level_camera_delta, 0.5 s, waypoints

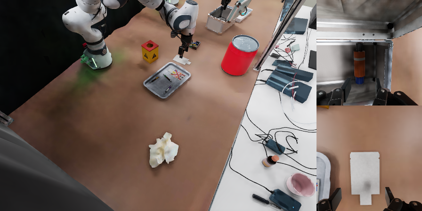R 181 806 987, -1 100 1, 53 -1 85, 79. L 522 697 1408, -15 97 -17, -67 -23 -71, 45. Camera 868, 0 83 56, 100 0 0

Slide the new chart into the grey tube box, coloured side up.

R489546509500500500501 L500500500500500500501
